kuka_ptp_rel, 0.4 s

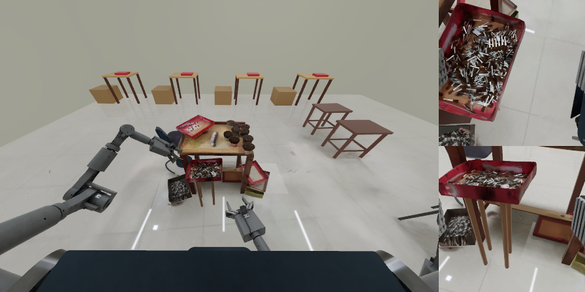R joints -114 103 38 -97 89 -40 -93, 367 -84 83, 88 29 -37, 32 -95 0, 81. L joints 44 82 -86 -76 -60 84 42, 605 237 177, 20 -64 -74, -95 -31 1, 81. Torso joints 129. Base. Camera 57 2 745, 75 0 -66, 0 -100 0

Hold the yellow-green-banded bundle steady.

SET_base({forward 17.9, left -7.4, turn_left -0.21})
